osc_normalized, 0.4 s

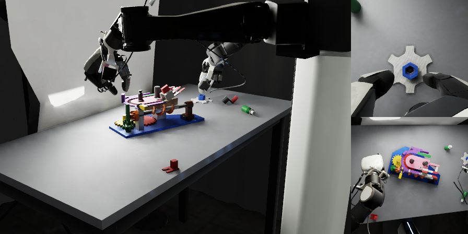R 551 -340 56, 31 16 -94, 45 -89 0, 40, tips -11 -105 81, -11 -39 87, -23 -74 14, -41 -74 7, -58 -73 -5. L 451 222 170, -14 -51 -85, 87 34 -35, 22, tips 12 -96 78, 13 -48 77, 18 -72 14, 35 -73 4, 53 -71 -3. Camera -527 1046 492, 64 -71 -31, -74 -67 0

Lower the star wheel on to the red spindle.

[0.001, -0.001, -0.021, 0.000, 0.000, 0.000, 0.04, 0.000, 0.000, 0.000, 0.000, 0.000, 0.000, 0.000, 0.000, 0.000, 0.000, 0.000, 0.000, 0.000, 0.000, 0.000, 0.000, 0.000, 0.000, 0.000, 0.000, 0.000, 0.41, 0.000, 0.000, 0.000, 0.000, 0.000, 0.000, 0.000, 0.000, 0.000, 0.000, 0.000, 0.000, 0.000, 0.000, 0.000]
